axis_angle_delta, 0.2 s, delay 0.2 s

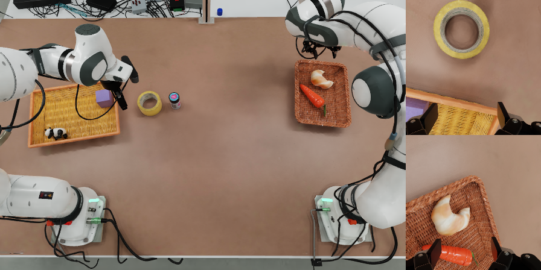R 598 -499 175, -28 -51 -81, -39 -71 58, 72. L 403 369 145, -16 2 -99, -86 -50 13, 82. Camera -71 22 1042, 34 1 -94, 0 -100 -1

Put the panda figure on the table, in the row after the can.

right position: 0.0 0.0 0.0; rotation: 0.06 0.50 0.86 0.1; gripper: 7.2
left position: -5.1 14.2 0.0; rotation: -0.38 0.41 -0.83 13.6; gripper: 8.3
